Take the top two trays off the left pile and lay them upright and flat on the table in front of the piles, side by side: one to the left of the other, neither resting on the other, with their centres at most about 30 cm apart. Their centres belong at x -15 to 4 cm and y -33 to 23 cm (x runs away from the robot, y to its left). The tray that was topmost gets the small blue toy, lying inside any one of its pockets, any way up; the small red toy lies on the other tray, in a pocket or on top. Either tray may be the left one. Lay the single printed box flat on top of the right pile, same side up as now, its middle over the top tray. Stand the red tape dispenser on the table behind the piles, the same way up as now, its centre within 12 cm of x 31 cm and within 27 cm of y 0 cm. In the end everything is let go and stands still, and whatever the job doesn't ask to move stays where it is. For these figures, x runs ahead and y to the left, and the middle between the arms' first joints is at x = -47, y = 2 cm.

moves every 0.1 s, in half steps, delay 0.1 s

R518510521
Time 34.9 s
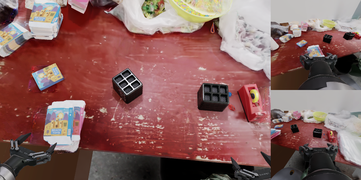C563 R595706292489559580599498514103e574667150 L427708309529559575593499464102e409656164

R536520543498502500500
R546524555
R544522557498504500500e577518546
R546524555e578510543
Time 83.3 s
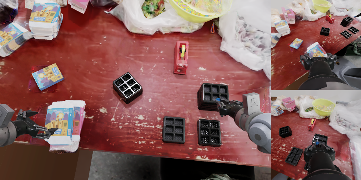C563 R584720345490576564598498517019e642639225 L427712326534581547580502440101e361610221

R453532463500512500490
R435542450498510502490e492522514
R451528464498506502490e496510513
R458524467498506502490
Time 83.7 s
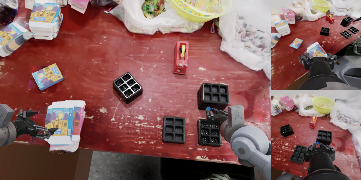C563 R575726338495576565599498510019e640643226 L427712326534581547580502440101e361610221

R454526467500510502490
R437540452496510503490
R455528463496506503490
R456526467498506502490
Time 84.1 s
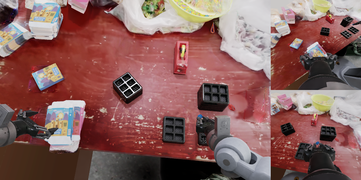C563 R567731332499576565600499503019e638649229 L427712326534581547580502440101e361610221

R455530463500512500490
R439538452498510502490
R455528465498506502490
R465524472498506500490e477542496
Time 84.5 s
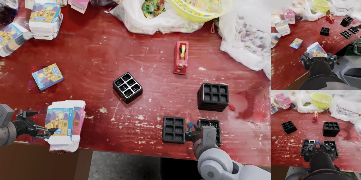C563 R559736326504576565600499496019e634657230 L427712326534581547580502440101e361610221

R470520477498506500490e475542496
R467520473496506503490
R479514481
R481514483500504500490
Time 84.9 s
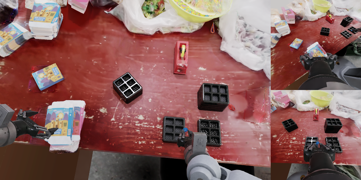C563 R553739322506576565600499492019e630664231 L427712326534581547580502440101e361610221

R485512484
R485512486
R490510490498502500490
R492510489
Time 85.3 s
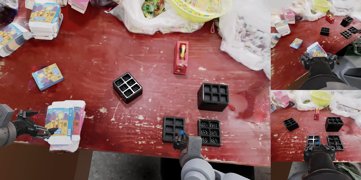C563 R550741320507576565600499490019e628667231 L427712326534581547580502440101e361610221

R492510489498502500490
R492510489500504500490
R493508493
R495506493
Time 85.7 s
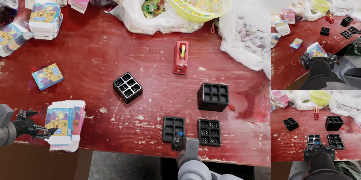C563 R549742319509576565599499488019e626669231 L427712326534581547580502440101e361610221

R501502496
R501502496
R499502496
R499502496
R500502498
hold
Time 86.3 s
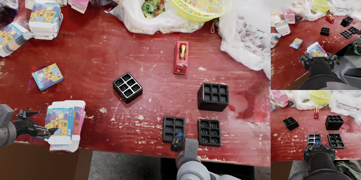C563 R549743318509576564599499488019e626670231 L427712326534581547580502440101e361610221

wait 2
R500510500
R498518502
R500522500498498500490
R500518500
R502516500
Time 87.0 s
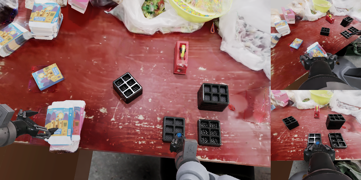C563 R548745318508576564599499489019e625671231 L427712326534581547580502440101e361610221

R504512499
R500510500
R500512500
R500514500
